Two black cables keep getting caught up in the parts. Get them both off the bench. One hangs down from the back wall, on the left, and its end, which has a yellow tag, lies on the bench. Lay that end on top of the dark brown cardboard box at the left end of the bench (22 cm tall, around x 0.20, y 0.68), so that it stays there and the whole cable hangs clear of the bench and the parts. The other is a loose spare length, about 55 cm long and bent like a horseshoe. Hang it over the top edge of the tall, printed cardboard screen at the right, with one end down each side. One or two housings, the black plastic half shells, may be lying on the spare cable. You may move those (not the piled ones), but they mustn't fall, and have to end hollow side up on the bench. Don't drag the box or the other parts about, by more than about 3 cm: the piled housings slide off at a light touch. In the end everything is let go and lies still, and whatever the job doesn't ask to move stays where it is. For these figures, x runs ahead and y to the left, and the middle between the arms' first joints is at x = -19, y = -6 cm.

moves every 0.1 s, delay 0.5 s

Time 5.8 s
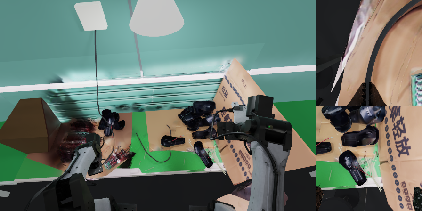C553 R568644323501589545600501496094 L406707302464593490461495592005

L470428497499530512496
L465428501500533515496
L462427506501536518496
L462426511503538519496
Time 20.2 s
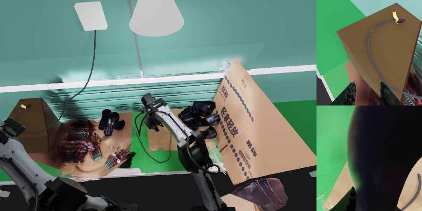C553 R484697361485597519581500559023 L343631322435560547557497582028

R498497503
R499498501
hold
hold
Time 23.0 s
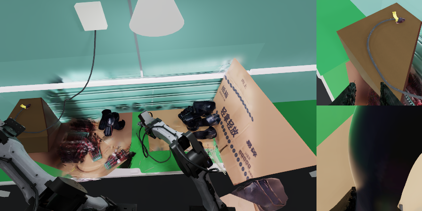C553 R489715367506585552548451573023 L343631322435560547557497582028

R502496501504499498506
R502496500503499498505
R502497499503499498500
R503497499502499498500
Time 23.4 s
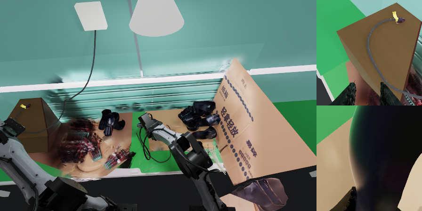C553 R488715370505579561541442571023 L343631322435560547557497582028

R503497499502500498500
R503494498502500498513
R503491497501500498513
R501491496500499499521
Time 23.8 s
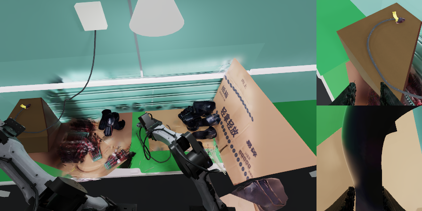C553 R488714371505578563541441570029 L343631322435560547557497582028

R501491496499499499515
R500491495498499499521
R500492495498499499514
R500491494497499499522
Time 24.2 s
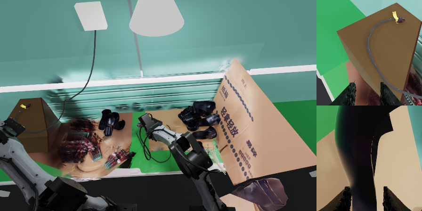C553 R488714372506576565540439568038 L343631322435560547557497582028

R500491494497499499516
R495486486496499499508
R490481478496499499500
R488471470494496499500
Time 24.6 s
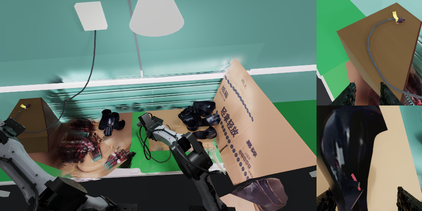C553 R488711373506575566540437567066 L343631322435560547557497582028

R490461468494494499500
R499457470491491499500
R505460470487488498500
R506469470484486497500
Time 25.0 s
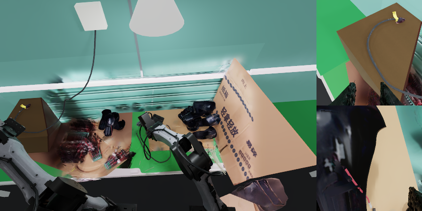C553 R488710371507575566539437567084 L343631322435560547557497582028

R504474471483485496500
R502483478487489498500
R502489485490493499500
R502493490493496500500
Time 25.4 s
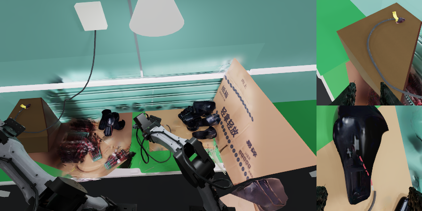C553 R485700363504577563533439572084 L343631322435560547557497582028

R501493493495497502500
R499492496496498503500
R499491496497499503500
R500491498498499502500
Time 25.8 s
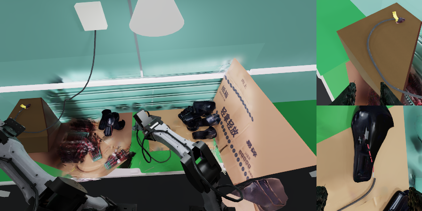C553 R486694357501583555521446581084 L343631322435560547557497582028

R501492500
R501495500
hold
hold
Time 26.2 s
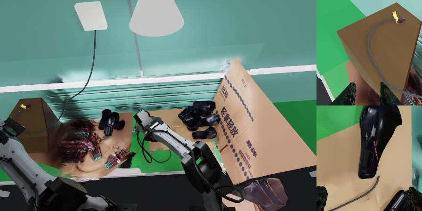C553 R487694355501585552519448584084 L343631322435560547557497582028

hold
hold
hold
R504502485496493499495
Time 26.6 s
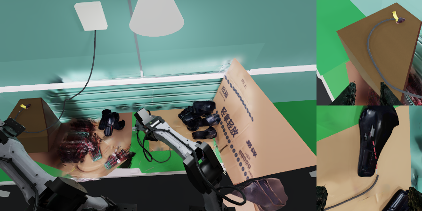C553 R487692355499586551519450584084 L343631322435560547557497582028

R509503469491486497495
R517505447484476495492
R523510431478469493492
R526517422475465491492
R527521418473463490492
R524537424474466490492
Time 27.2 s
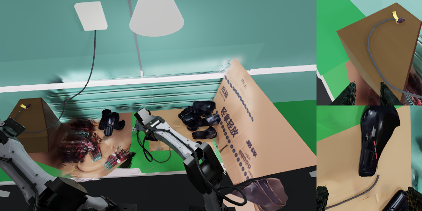C553 R487691353498586550516451586081 L343631322435560547557497582028

R522550431476469491492
R515559451482478493492
R508558469487486496492
R500539486494493499492
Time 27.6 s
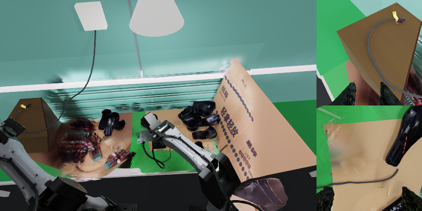C553 R493689336490593535490464593069 L343631322435560547557497582028

R495527494497496501492
R496521495497497500492
R499520493496498499492
R501521491495498498492
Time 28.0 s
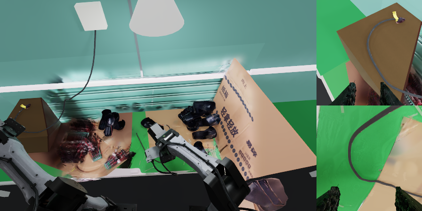C553 R501701318493599513463485592057 L343631322435560547557497582028

R501521490494498498492
R502518491495499498492
R500510495497499499492
R499503498499500500493
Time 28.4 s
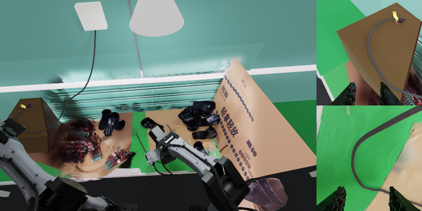C553 R500704318491599513460484590045 L343631322435560547557497582028

hold
hold
hold
hold
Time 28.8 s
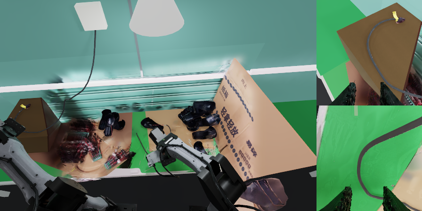C553 R501709317492599509459488591033 L343631322435560547557497582028

R502505496498500498500
R504510494497500497500
R504514495496500497500
R503515496496500497500
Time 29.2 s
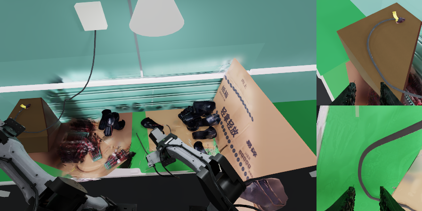C553 R500709316492599509459489590028 L343631322435560547557497582028

R502514498496501497500
R502509498498501498500
R501506500498501498500
R500505501
R500506500498501498500
R500505501
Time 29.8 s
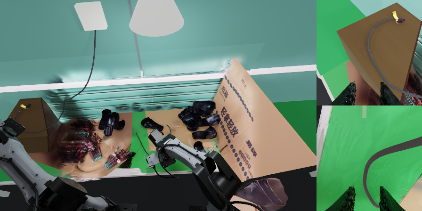C553 R501713315495600505458493591028 L343631322435560547557497582028

R499503502499501499500
R499502503
R498501503
R498501503
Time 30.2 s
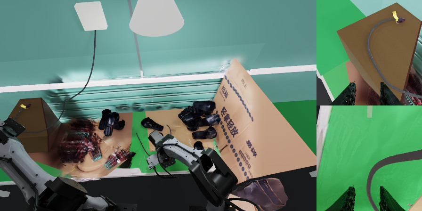C553 R502716314497600502458497591028 L343631322435560547557497582028

R498501503
R498501503
R498501503
R499501503
R498501503
R498501503
R498501503499501499472
R498502503499501499472
R499501503500501499491
R500501502
R500501502
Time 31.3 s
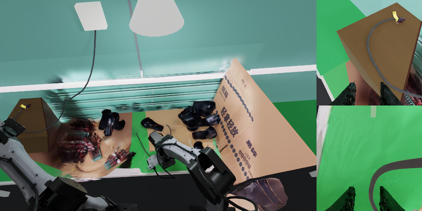C553 R502718314498600501458498591028 L343631322435560547557497582028

R500501502
R500484502502500501497
R500467502504500503497
R500447503506501504497
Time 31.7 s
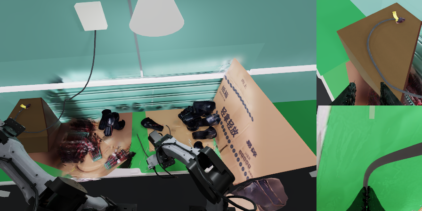C553 R501718314499600500458499591004 L343631322435560547557497582028

R500429503508501506497
R501415503509501507497
R505413499509501506497
R510412497507501505497
R513411496507501504497
R514419495506501503497
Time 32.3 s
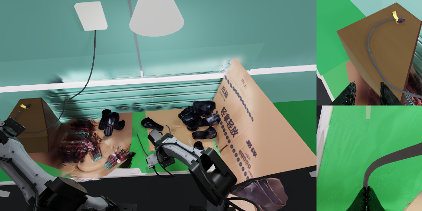C553 R500712315496600503458496591004 L343631322435560547557497582028

R516428493505500503497
R518454491
R518473490
R516486490
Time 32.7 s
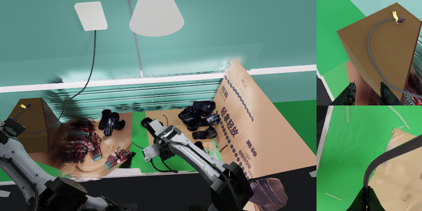C553 R497687319486598514459481589004 L343631322435560547557497582028

R514487493
R512486496
R511486496
R509486497
